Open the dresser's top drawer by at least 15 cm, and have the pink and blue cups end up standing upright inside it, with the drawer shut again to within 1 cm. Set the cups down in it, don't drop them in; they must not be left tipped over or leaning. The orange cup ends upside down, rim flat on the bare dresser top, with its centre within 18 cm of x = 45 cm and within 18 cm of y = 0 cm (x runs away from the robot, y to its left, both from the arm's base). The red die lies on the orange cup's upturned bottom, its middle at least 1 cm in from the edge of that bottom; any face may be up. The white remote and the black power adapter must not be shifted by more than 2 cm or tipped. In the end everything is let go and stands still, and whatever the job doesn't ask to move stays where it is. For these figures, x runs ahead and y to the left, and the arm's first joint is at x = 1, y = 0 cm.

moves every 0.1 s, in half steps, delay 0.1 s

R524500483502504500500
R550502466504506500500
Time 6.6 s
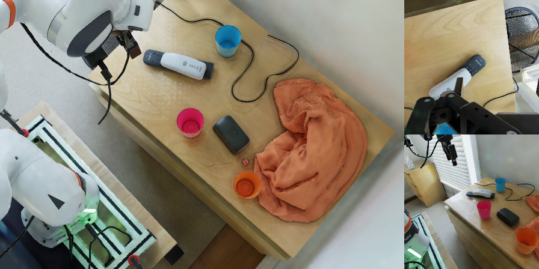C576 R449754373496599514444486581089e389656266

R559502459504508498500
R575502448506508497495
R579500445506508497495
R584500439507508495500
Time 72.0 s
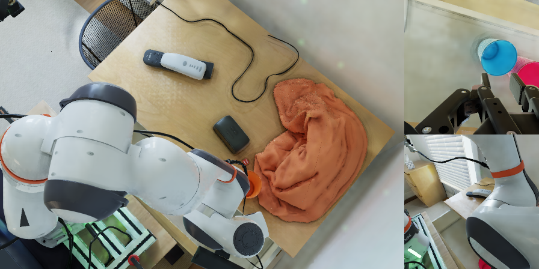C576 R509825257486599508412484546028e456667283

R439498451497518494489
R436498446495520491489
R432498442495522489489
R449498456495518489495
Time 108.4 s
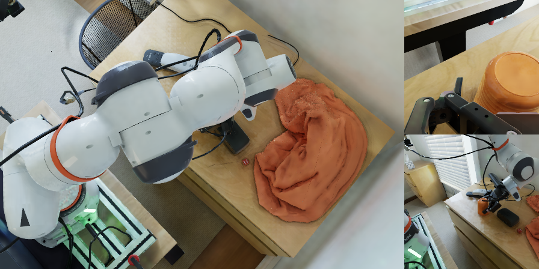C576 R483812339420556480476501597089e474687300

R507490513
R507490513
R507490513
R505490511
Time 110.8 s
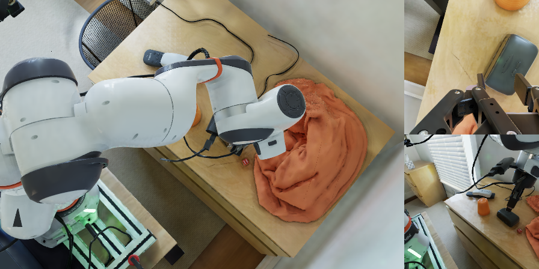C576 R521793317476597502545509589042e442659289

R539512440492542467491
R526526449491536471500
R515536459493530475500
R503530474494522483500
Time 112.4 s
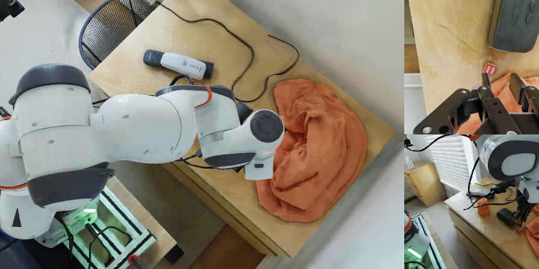C576 R530805307499600501569500572032e445661287

R495502495
R495502495
R495502495
R495502495
R495502495
R492502497
R492502497
R494500497
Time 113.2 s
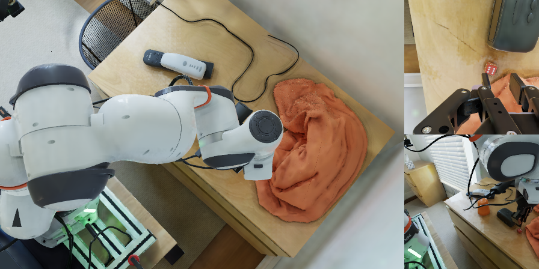C576 R530805307499600501569500572032e446661287

R496498498
R498498498
R498496498
R498496498
R498496498
R498496498
R498496498
R498496498
R498496500
R498524500498504500500
R498550500498506500500
R498566502498506500500
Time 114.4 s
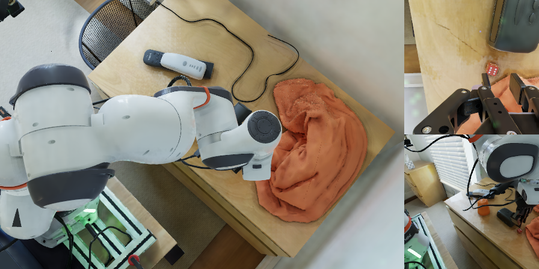C576 R530806306500600500570500571032e446661287

R500576504500506500500
R501572506
R505564507
R505544505
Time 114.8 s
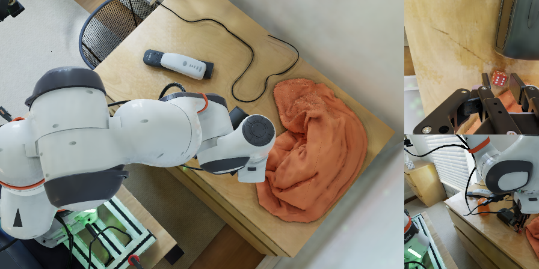C576 R528815306501600500572500569032e451664288

R507528505
R511516505
R511510505
R511508507500500502469
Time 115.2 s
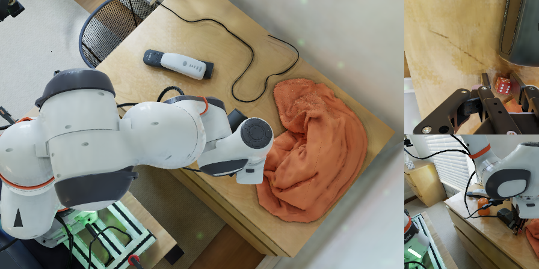C576 R528818306501600500572500569032e454666288

R511508507500500502469
R511508505500500502472
R511510505500500502482
R509510505500500502484
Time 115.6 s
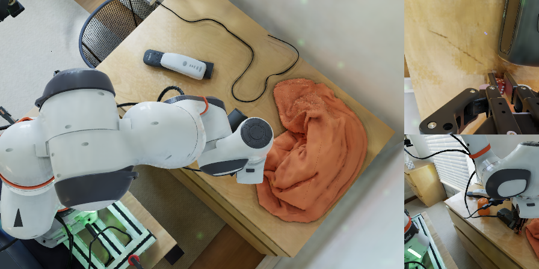C576 R528818306501600500572500569016e454666288

R509510505500500502484
R509510505500500502484
R509510505
R509510505
R509510505
R505510505
R502486502
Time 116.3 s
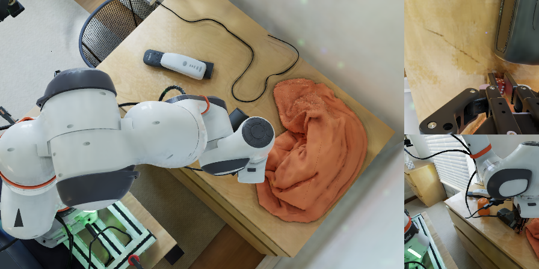C576 R529818307501600500572499569016e454666288

R498462502
R496432500
R492402499
R488396501
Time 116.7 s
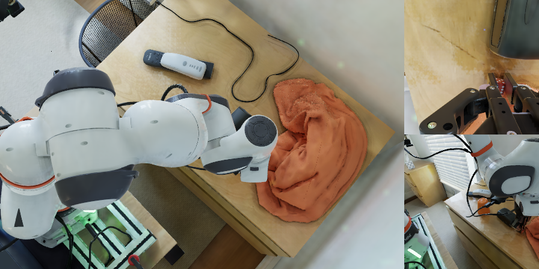C576 R531815307501600499572499569016e453665288

R484400502
R480430500
R478458497
R476478497504496504490
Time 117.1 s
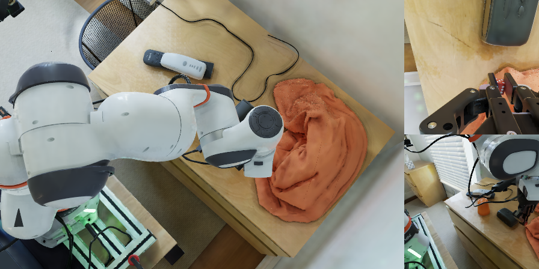C576 R532803307502600498573499568016e445661288

R476490497504496504490
R480492498
R482490498
R486490500
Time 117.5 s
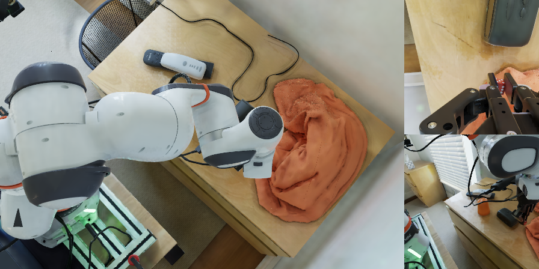C576 R531803307501600499573500569016e444660288

R486488500
R486488500
R486488500
R486490500
R486490498
R488490499
R490492499
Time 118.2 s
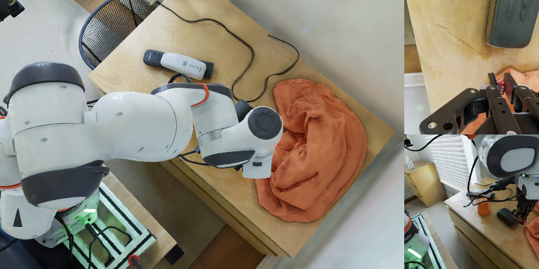C576 R531802307501600500572500569016e443660288

R490492499
R490492499
R490494499
R492494499
R492494501
R492494501
R492494499
R492494499
R492494499
R492494499
R470486519
R449478538
R447478542
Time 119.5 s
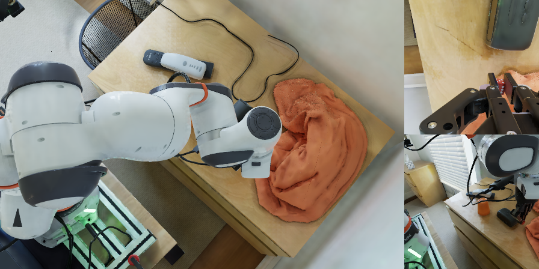C576 R529802308500600500572500569016e442659288

R438474549
R433472555
R426470560
R442476546
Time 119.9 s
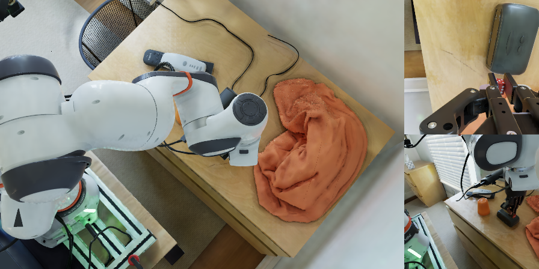C576 R521799315500600501571500571016e436657290

R442474546
R440474547498506500490
R433472556500506500490
R446478544
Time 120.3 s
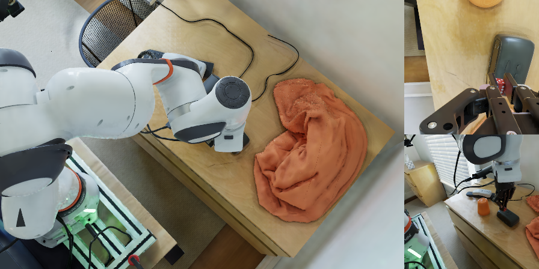C576 R512796323499600500571500571016e428655291

R444476546
R440474547
R433472556
R448474546
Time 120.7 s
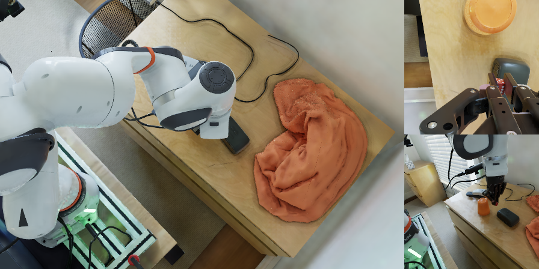C576 R503794330499600501571500571016e421653293

R446472548
R446472548
R444474550
R450476544
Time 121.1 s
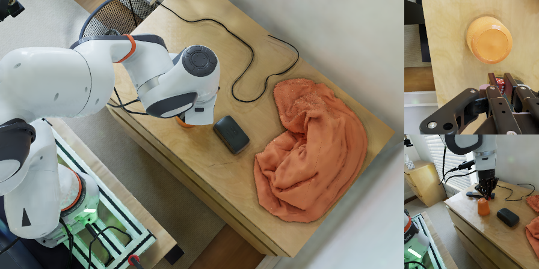C576 R495791337499600500571501571016e414653293

R462496534
R475512523
R484522518
R492524517
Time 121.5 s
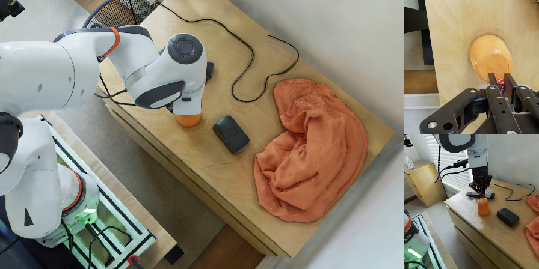C576 R489790341499600499571501571016e409652293

R500526520502504496490
R506526519502504496490
R508522519502504496490
R512520518502504496490
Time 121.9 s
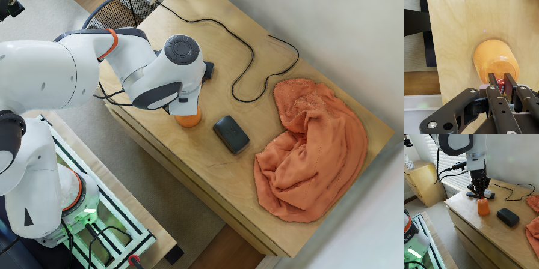C576 R487793342498600499571502570016e410652294

R512520518503504494490
R514522516503502494490
R512524516501502494490
R512520514
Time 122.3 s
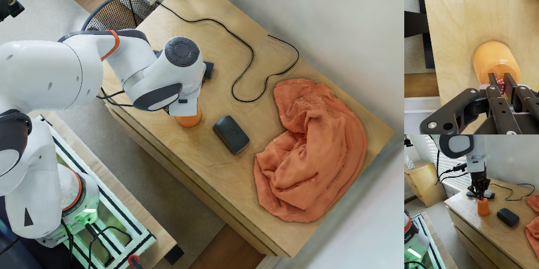C576 R486795342498600500572502570016e412653294

R512514514
R514510514
R515506512503502494490
R515506512503502494490
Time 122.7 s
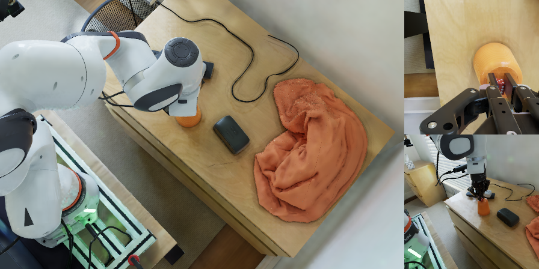C576 R486796342498600499572502570016e414653295

R515506512
R515506512
R515506512
R515506512
R511506509
R507504507
R504502504
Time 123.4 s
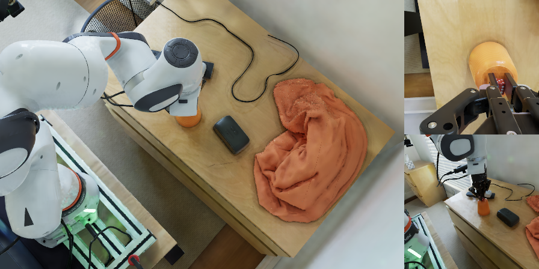C576 R488797343500600500572500569016e415653295

R504500504
R504500504
R504500504
R504500504
R504500504
R502500504
R502500504
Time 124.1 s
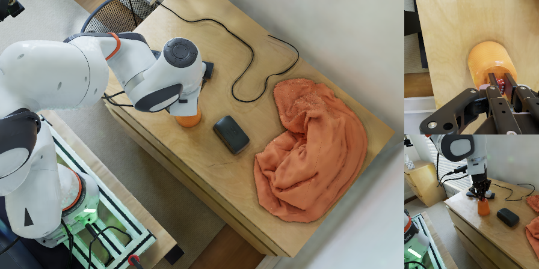C576 R488797343500600500572500569016e415653295

R502500504
R502500504
R502500504
R502500504500500502525
R500500502500500502525
